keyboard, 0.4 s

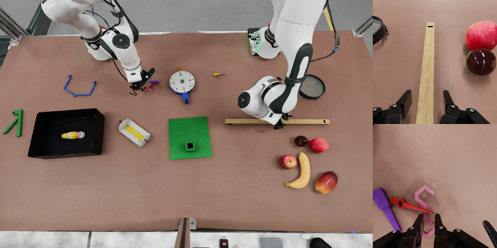R -274 901 549, -1 100 -2, -53 -2 -85, 20. L 500 889 332, 77 64 -1, -2 0 -100, 51. Camera 939, -1 94 33, 100 2 0

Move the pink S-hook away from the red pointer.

R> a23 f18 s54 x20 L> x1
